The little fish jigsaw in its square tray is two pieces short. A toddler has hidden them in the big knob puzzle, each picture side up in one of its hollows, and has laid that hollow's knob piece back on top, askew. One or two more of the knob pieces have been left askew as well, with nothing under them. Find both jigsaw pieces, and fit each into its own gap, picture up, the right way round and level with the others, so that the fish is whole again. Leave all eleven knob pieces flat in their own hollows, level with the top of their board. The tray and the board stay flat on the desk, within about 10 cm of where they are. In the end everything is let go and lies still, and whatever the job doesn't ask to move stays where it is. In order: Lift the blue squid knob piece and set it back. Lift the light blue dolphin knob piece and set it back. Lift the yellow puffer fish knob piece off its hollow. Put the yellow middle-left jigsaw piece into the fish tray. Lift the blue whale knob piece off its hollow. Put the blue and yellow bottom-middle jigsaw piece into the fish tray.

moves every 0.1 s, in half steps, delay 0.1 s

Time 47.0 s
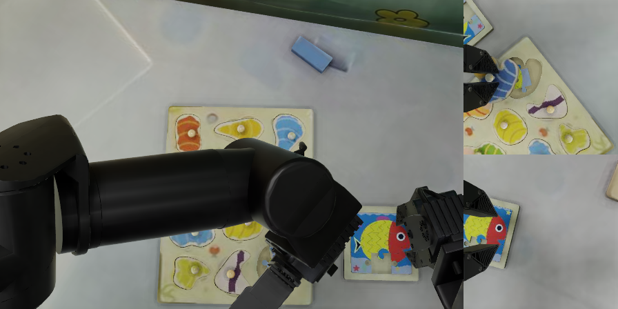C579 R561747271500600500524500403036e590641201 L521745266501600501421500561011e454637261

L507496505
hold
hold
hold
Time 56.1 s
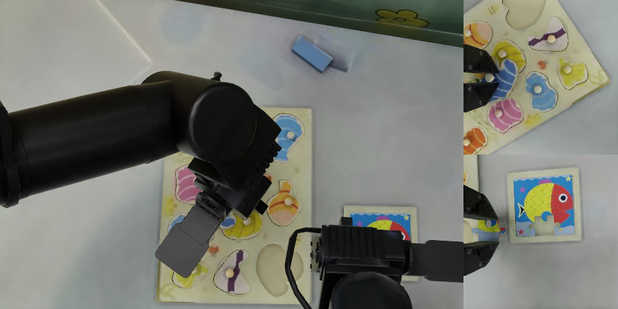C579 R535750261501600500495500400028e580645212 L499747282497600500418498557011e440634267

R539500502 L532500457
R547498501500498502500 L539498449
R565498502 L550498432
R543498501e520492483 L533500452
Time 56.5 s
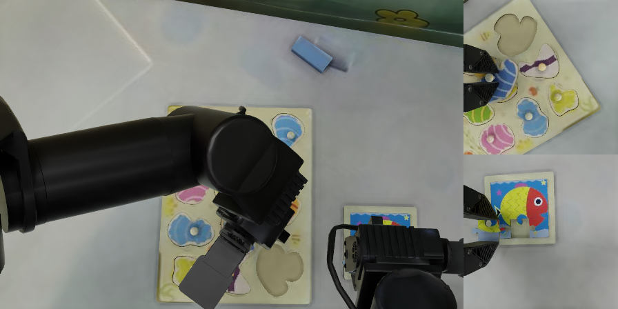C579 R545750262500600500496500400028e587642210 L506747273498600500418498557011e443637263

R524510500500498500500e504500485 L526500462
R516520496 L525500464
R518520497 L530500459497500496500
R516516500 L523500466
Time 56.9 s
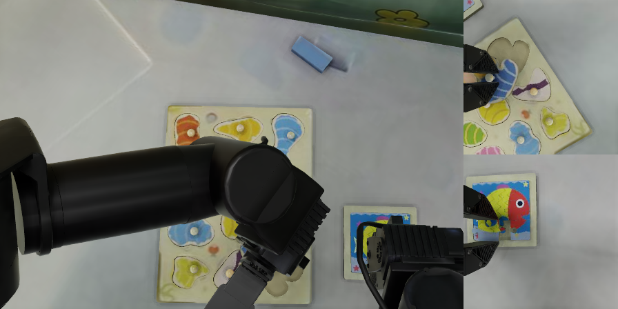C579 R550752262500600500497500400028e589641208 L511747266498600499418499557011e445639260

R514512500500498500500 L518500475
R510508498 L511500482
R506504499 L508506487
L505512491
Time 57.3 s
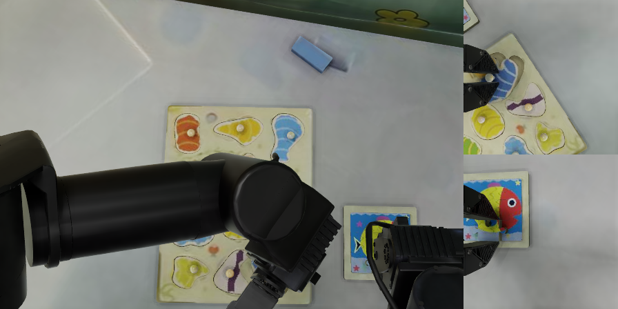C579 R553754262500600500499500400028e590641208 L514747261499600499418500557011e447640258

L506514489
L504514489
L506512489
L505510491
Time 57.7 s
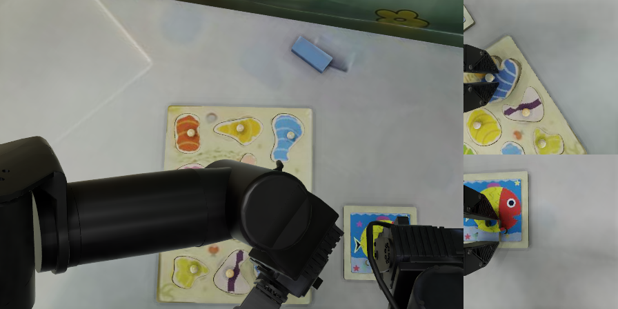C579 R553754262500600500498500400028e590641208 L515750260499600499418500557011e449640257

L503506495
L502504498
hold
hold
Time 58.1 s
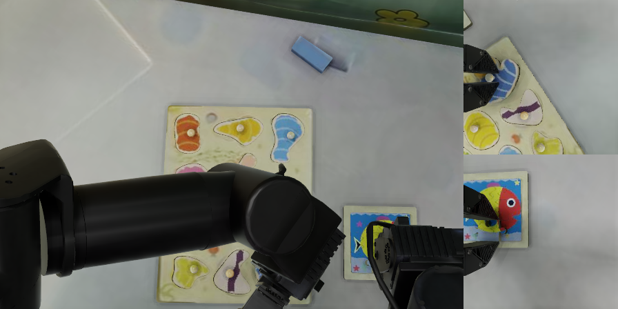C579 R553754262500600500498500400028e590641208 L516750259499600499418500557011e450641257

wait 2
R498504500 L500512498502500502500
R498506500 L500520498
R496504501 L501516496
R494506501500502500500 L500510500
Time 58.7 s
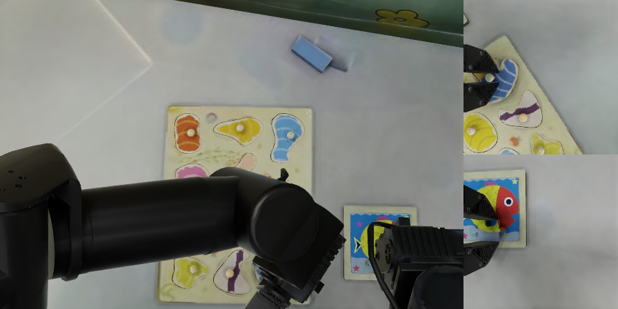C579 R553755262500600500498500400028e590641208 L516753259499600500418499557011e451641256

R496508501 L500508500
R496504501 L503504504
L505502505
R494500503 L505500507
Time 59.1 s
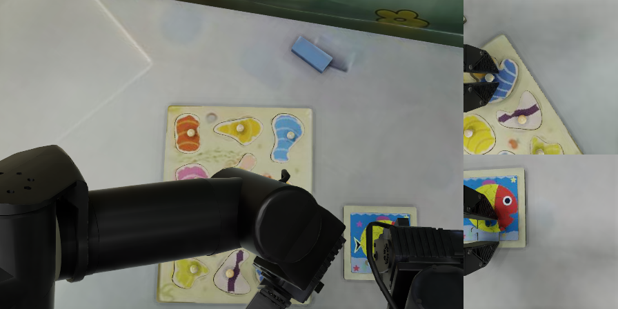C579 R553756262501600500497500400028e589641208 L516754259499600499418499557011e453641256

R494500503 L505500509
R494498501 L503502508
R496498503 L501504504
R496498503 L498506500
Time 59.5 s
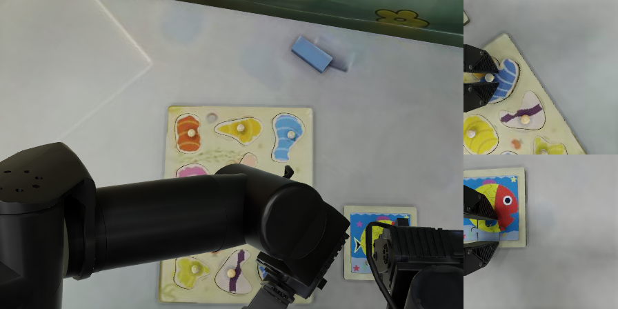C579 R553756262501600500497500400028e589641208 L517755260499600499418499557011e455640256

R496500503 L498508500
R496500503 L498506500
R496498501 L496506501
R496498503 L496504501502500500537
